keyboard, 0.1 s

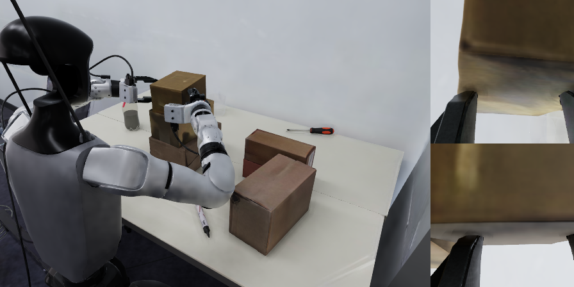R -65 345 837, -27 0 96, 0 -100 0, 42. L -173 340 887, 95 15 29, -9 97 -22, 43. Camera 595, 0 51 86, 100 -1 0

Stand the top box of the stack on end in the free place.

R> r1 x1 L> r1 x1
